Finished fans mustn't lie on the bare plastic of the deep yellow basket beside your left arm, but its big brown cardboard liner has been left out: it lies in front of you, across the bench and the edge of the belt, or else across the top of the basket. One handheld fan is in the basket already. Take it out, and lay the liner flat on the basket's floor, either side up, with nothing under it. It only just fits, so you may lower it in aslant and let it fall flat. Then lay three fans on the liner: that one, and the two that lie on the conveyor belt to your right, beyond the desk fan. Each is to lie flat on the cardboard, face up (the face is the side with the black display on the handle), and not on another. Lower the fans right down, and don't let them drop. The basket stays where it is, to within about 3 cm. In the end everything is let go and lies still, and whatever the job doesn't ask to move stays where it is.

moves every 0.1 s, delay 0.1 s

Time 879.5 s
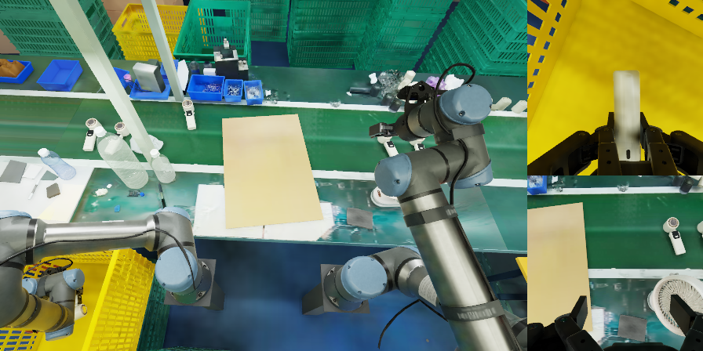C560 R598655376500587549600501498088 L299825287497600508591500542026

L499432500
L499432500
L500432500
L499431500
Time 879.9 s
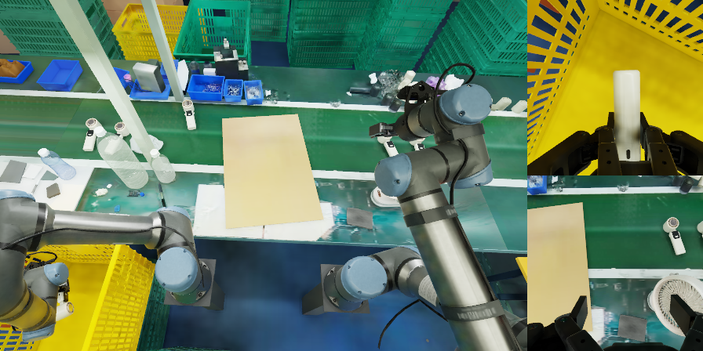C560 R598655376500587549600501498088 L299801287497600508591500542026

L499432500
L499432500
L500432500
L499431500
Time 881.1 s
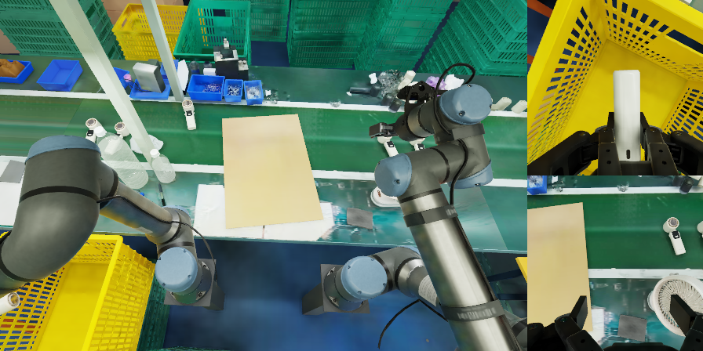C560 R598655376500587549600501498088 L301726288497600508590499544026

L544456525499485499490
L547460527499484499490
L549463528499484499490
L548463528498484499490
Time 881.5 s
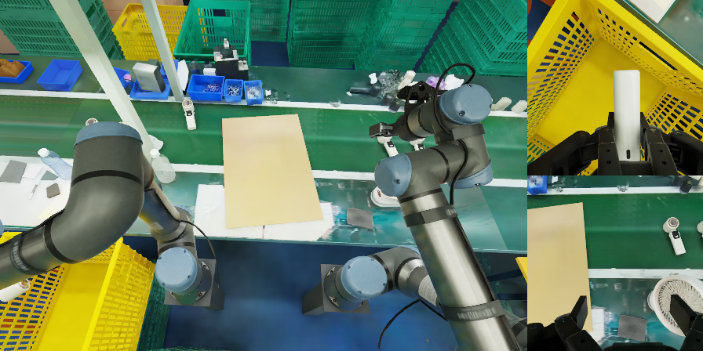C560 R598655376500587549600501498088 L315712295497600506581498559026

L549463527499484499490
L549462527499483499490
L550462527499483499490
L549463528498484499490
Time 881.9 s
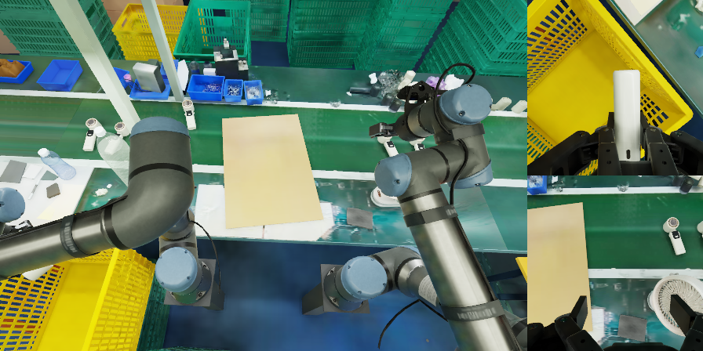C560 R598655376500587549600501498088 L333699304497600505567498574026

L549463528498484499490
L549463528499484499490
L548461527499483499490
L548461527499484499490
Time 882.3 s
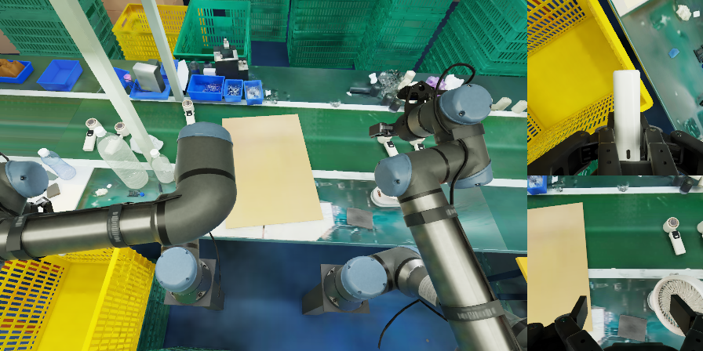C560 R598655376500587549600501498088 L352686313499600502550499587026

L547463526499484499490
L546464525499485499490
L536472520499488499490
L527477516499491500490
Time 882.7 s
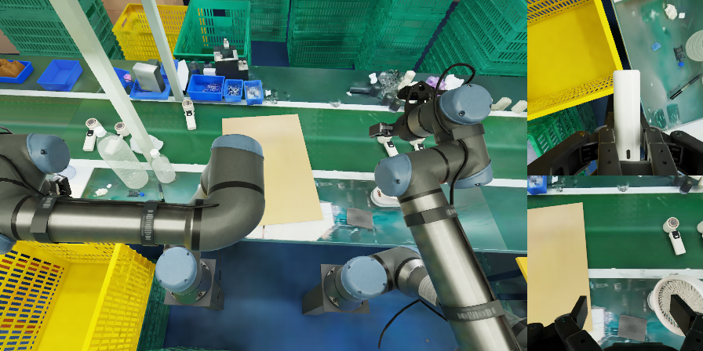C560 R598655376500587549600501498088 L369673322500600501532499595026

L514489508499485500490
L506494503500477500490
L500499500500466500490
L500499500500461500490
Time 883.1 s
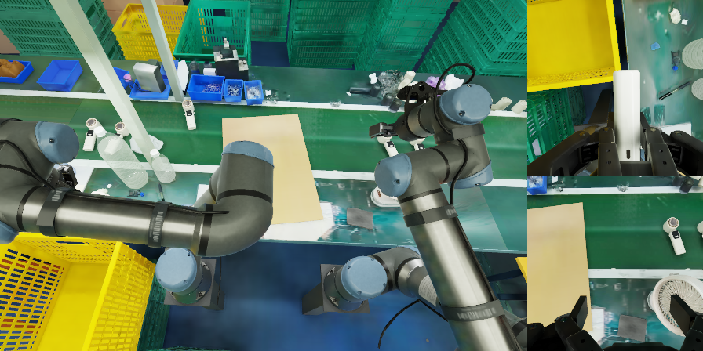C560 R598655376500587549600501498088 L374669325500600500510500599026

L500499500500455500490
L500499500500453500490
L500499500500453500490
L500499500500455500490
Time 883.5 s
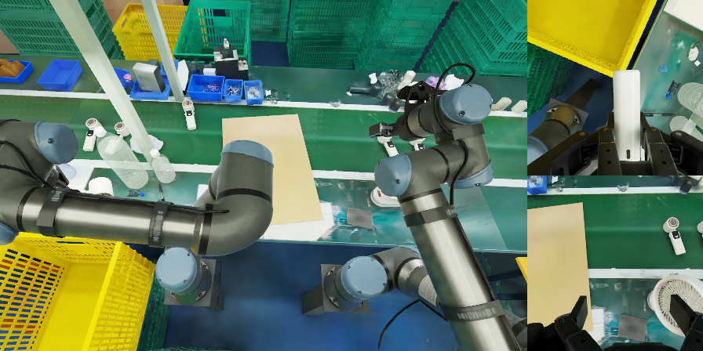C560 R598655376500587549600501498088 L374669325500600500456500590026

L500498500500462500490
L500498500500468501490
L501498500500482501490
L500499500500493500490
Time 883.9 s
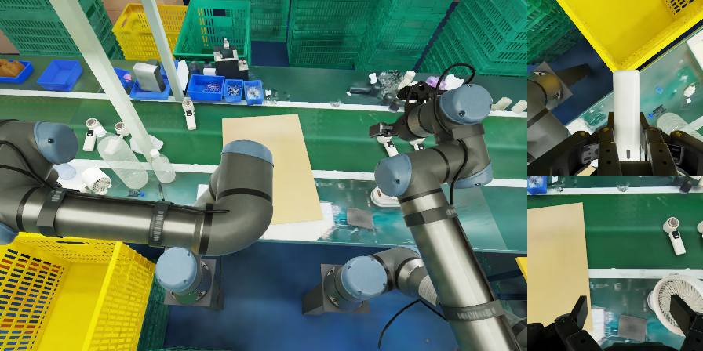C560 R598655376500587549600501498088 L374669325500600500420500560026

hold
hold
hold
hold
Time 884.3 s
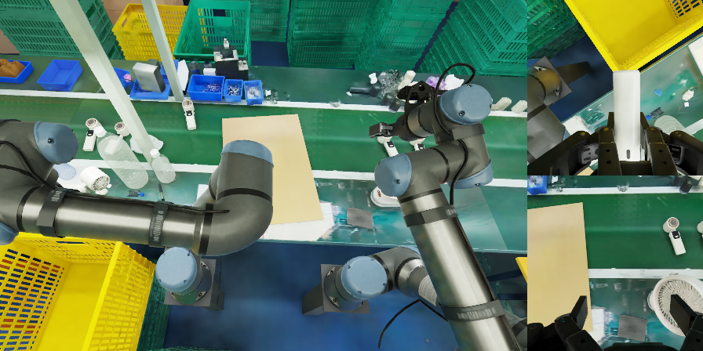C560 R598655376500587549600501498088 L374669325501600500419500558026

L501501503
L503505511501502501490
L506511524502505500490
L510518537503508500490
L516523549504510499490
L524529558505512499490
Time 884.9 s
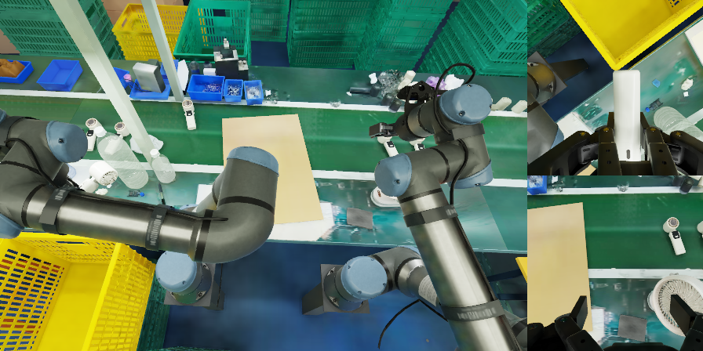C560 R598655376500587549600501498088 L377673334500600503423498563026

L534533564505514498490
L546536568505515497490
L558538568505516496490
L571540566506517495490
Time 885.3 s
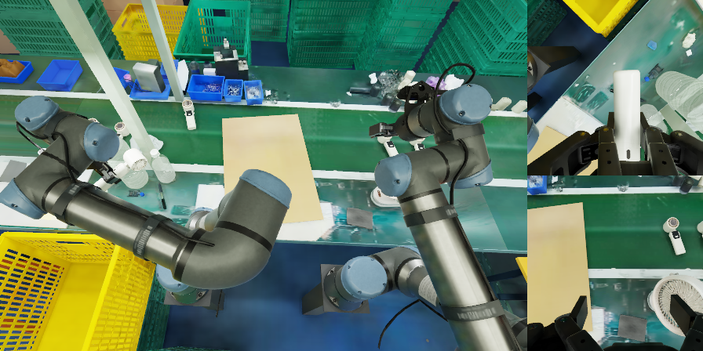C560 R598655376500587549600501498088 L391684356504600509435496575026

L582542559505518494490
L592541550505518493490
L599541539503518493490
L603539527503518493490
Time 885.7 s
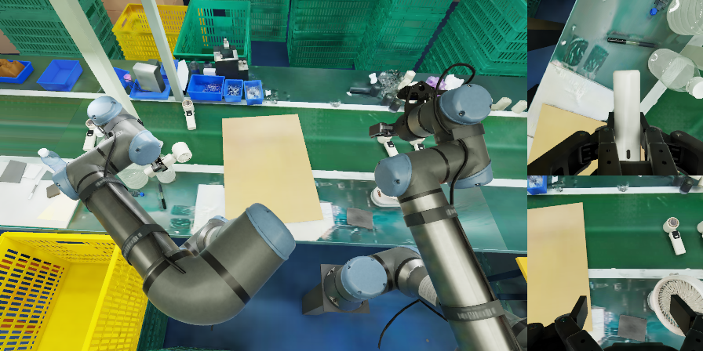C560 R598655376500587549600501498088 L421699376514598513452495588026

L604538514501518493490
L600535502501517492490
L593532492500515493490
L583528485500513494490
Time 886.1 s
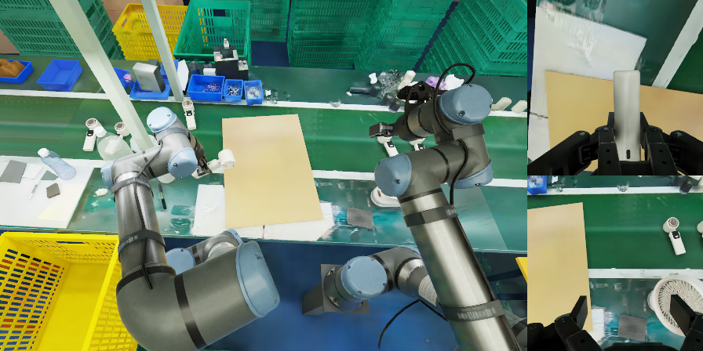C560 R598655376500587549600501498088 L458712379526596510472497596026

L572524480499512495490
L557519479499510496490
L542515482499508497490
L525509488499504498490
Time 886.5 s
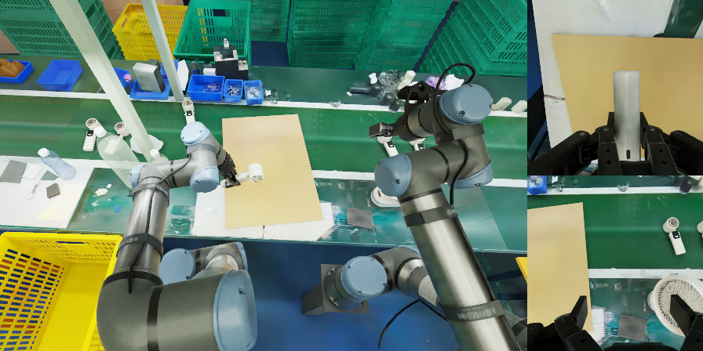C560 R598655376500587549600501498088 L483720372532594505486499599026

L512505494
L504502498
hold
hold
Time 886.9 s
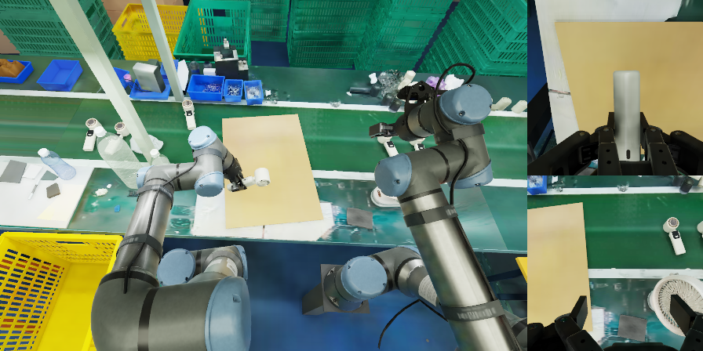C560 R598655376500587549600501498088 L487721369534594504489500599026

hold
R498501501
R493504504499502503500
R485509508499504507500
R477515513498506511500
R469520516497507515500
R462524519495508518500
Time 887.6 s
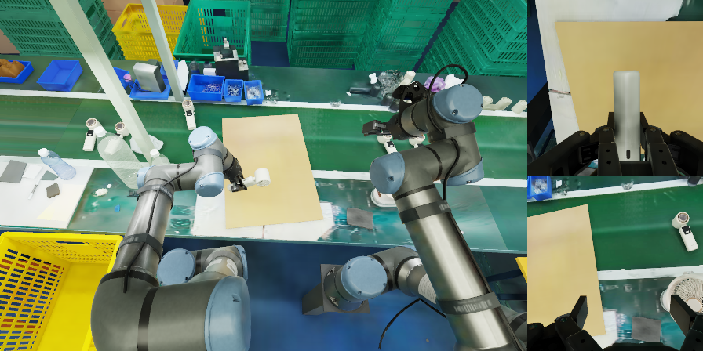C560 R592659379494587549599510493088 L487722369534594504489500599026

R456528519493510520500
R452530519491512522500
R447532518489513524500
R444534516487514525500
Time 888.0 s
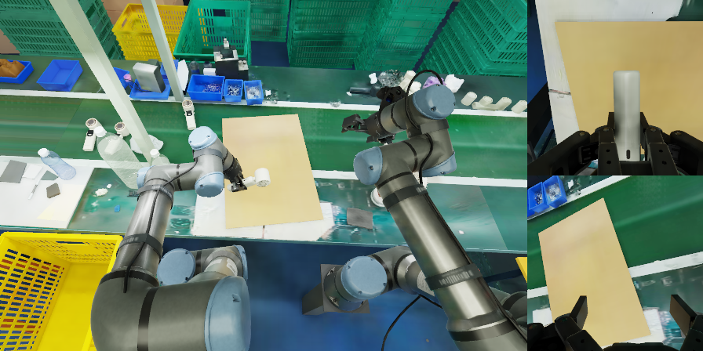C560 R577668387477587543591535478088 L487722369534594504489500599026

R442536512485514526500
R442536508483514526500
R443535504481514526500
R444534500478514525500
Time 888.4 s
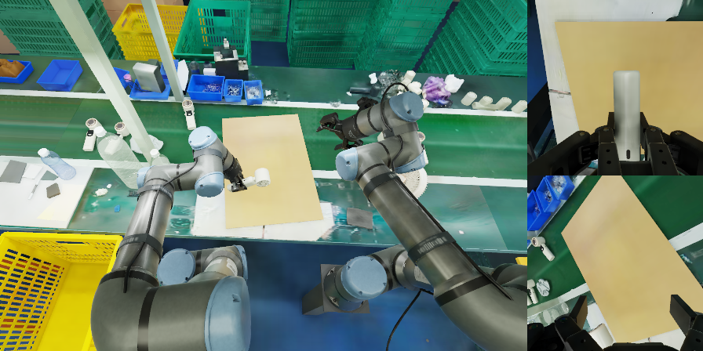C560 R556681392456583534570556455088 L487722369534594504489500599026

R447532495476514524500
R450530490474513523500
R454527486474511522500
R457525482473510521500
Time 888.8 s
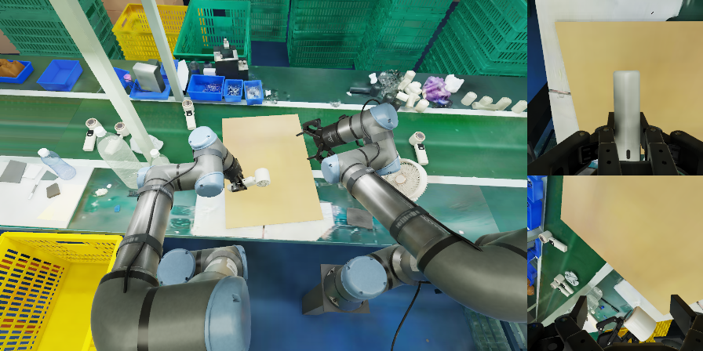C560 R537692391435573521542557429088 L487722369534594504489500599026

R462523479472509519500
R467520477472508516500
R473517476473506514500
R477513476475505512500
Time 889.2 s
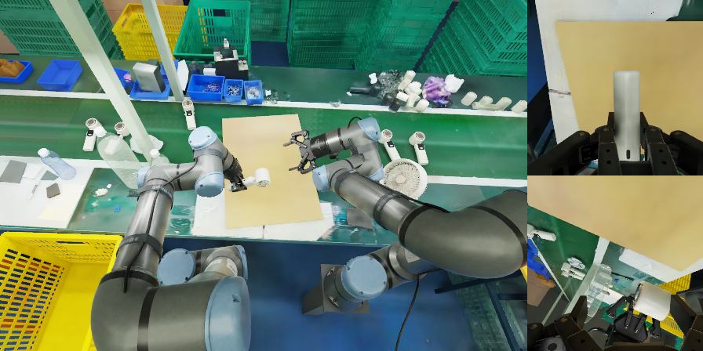C560 R523700384420560506520537409088 L487722369534594504489500599026

R481511476476504511500
R485508478479503509500
R489507480481502507500
R492505484485501505500
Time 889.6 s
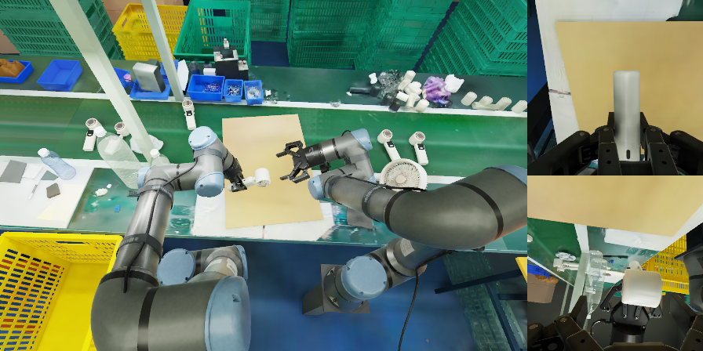C560 R516704376412548495512512401088 L487722369534594504489500599026

R494504487489501504500
R496502492494500503500
R498501496497500501500
hold
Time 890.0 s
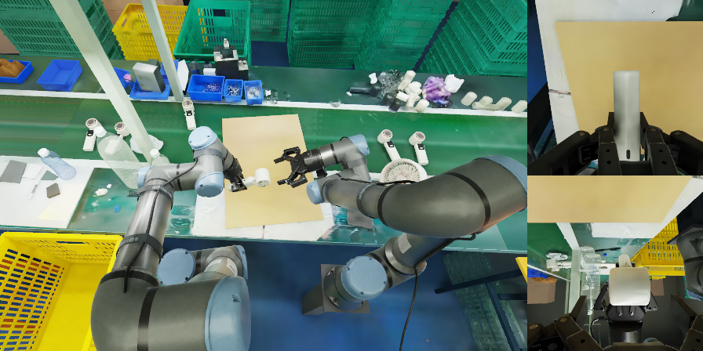C560 R514705372410542490511500401088 L487722369534594504489500599026

hold
hold
hold
R495501499
R490504498
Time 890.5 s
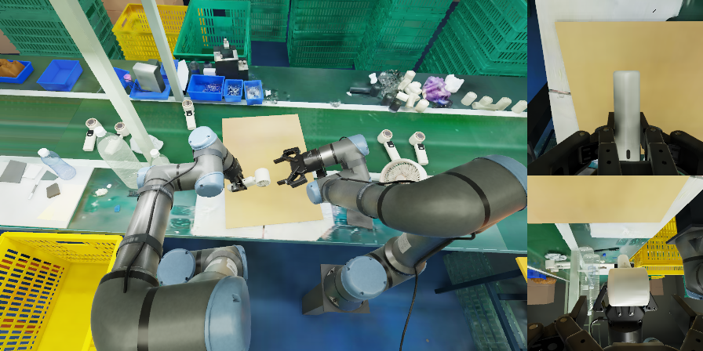C560 R514705372410542490511500401088 L487722369534594504489500599026

R486506497
R486508497
R486507497499500500495
R485508496499500500495
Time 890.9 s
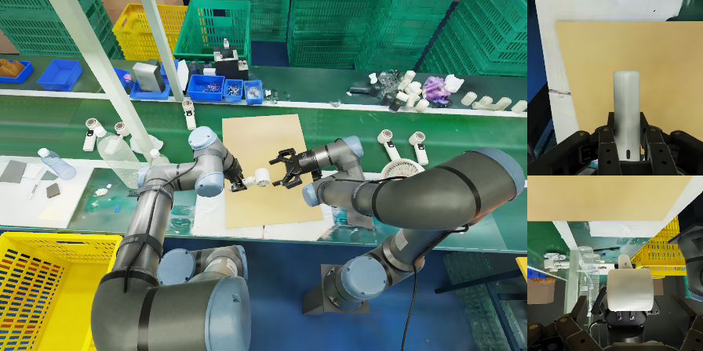C560 R509706372410542490511500401088 L487722369534594504489500599026

R486507496500500500494
R486508496
R486507497
R486508497
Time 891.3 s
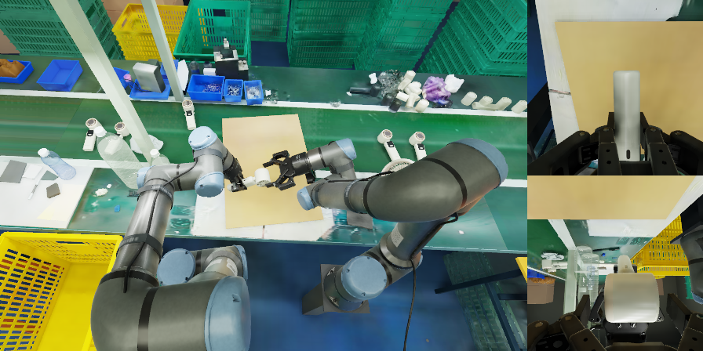C560 R504708371410542490511501401082 L487722369534594504489500599026

R491505498499500500460
R496503499499500500460
R500501500500500500460
R500501500500500500460
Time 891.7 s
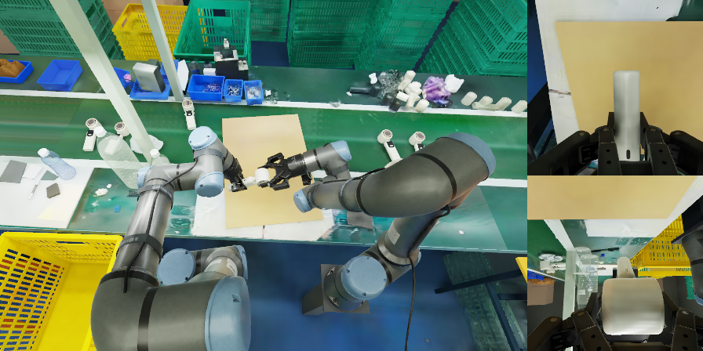C560 R501710370410542490511500401061 L487722369534594504489500599026

R500501500500500500460
R500501500500500500460
R500501500500500500460
hold
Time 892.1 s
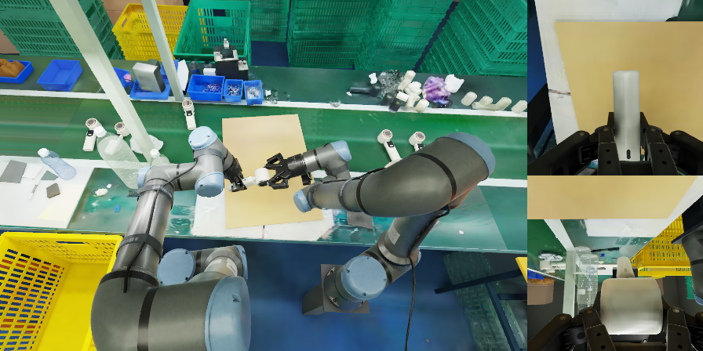C560 R501710370410542490511500401055 L487722369534594504489500599026

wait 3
L500500500500500500540
L500500500500500500540
L500500500500500500540
L500500500500500500540
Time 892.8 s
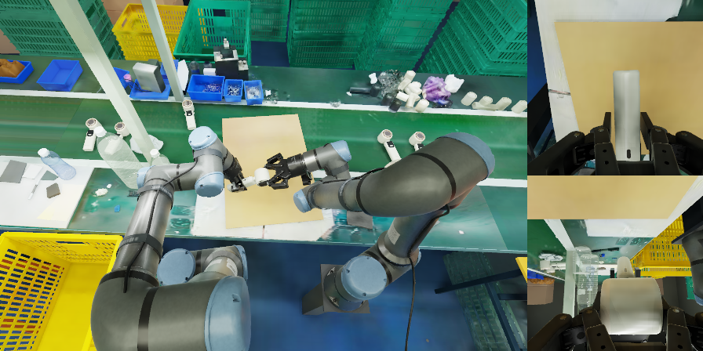C560 R501710370410542490511500401055 L487722369534594504489500599040

L500500500500500500528
L500500500500500500516
hold
hold
